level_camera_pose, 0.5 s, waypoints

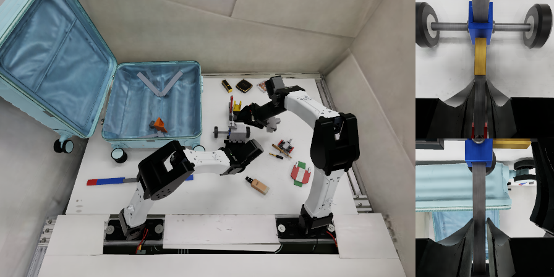R 115 722 513, -69 72 4, -3 3 -100, 16. L 98 823 437, 1 54 84, 100 0 -2, 14. Camera 850, -1 86 51, 100 1 0
R529681378431572504497503400016 L525706359501554584600500498014

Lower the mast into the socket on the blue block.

R528684379432574503498501400000 L526706359496554584600503502000
